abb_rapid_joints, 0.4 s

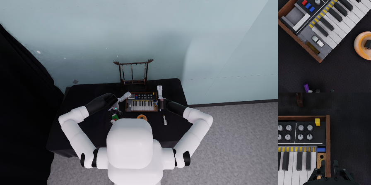R joints 79 44 -102 -92 125 17 -50, 544 -194 84, 55 0 -83, -2 -100 -2, 20. L joints -82 43 95 -94 -96 68 14, 437 147 96, 13 -12 -98, -73 -68 -2, 25. Camera -148 -30 1257, 57 1 -82, -1 -100 -1
T_ROB_R: MoveAbsJ [79.4,44.1,-101.6,-91.7,124.6,16.8,-49.6], vmax, fine, tool0;
T_ROB_R: g_MoveTo 19.9;
T_ROB_L: MoveAbsJ [-81.9,43.4,95.2,-94.3,-96.0,67.9,13.8], vmax, fine, tool0;
T_ROB_L: g_MoveTo 24.7;

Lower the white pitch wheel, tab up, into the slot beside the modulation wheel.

T_ROB_R: g_MoveTo 19.1;
T_ROB_L: MoveAbsJ [-88.8,43.4,105.7,-96.2,-113.5,66.0,28.3], vmax, fine, tool0;
T_ROB_L: g_MoveTo 24.2;
